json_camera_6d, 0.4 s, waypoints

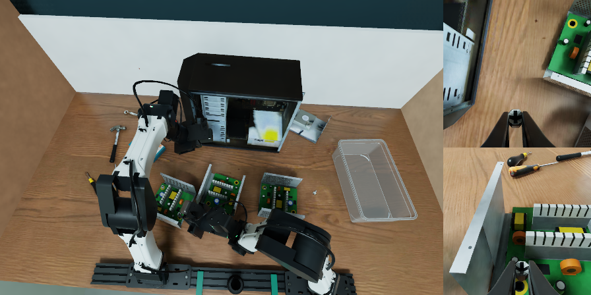R -138 233 790, -89 -11 44, 34 -81 47, 10. L -82 -10 802, 50 30 81, 6 92 -38, 10. Camera 870, 0 -50 -87
{"right": {"position": [-0.138, 0.233, 0.790], "rotation": [-0.305, -0.570, -0.763, 0.337, -0.814, 0.473], "gripper": 0.010}, "left": {"position": [-0.082, -0.010, 0.802], "rotation": [0.867, -0.234, -0.440, 0.057, 0.924, -0.379], "gripper": 0.010}}

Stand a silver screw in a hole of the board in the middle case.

{"right": {"position": [-0.144, 0.234, 0.799], "rotation": [-0.311, -0.573, -0.758, 0.345, -0.811, 0.472], "gripper": 0.005}, "left": {"position": [-0.083, -0.010, 0.802], "rotation": [0.866, -0.233, -0.441, 0.057, 0.925, -0.377], "gripper": 0.004}}
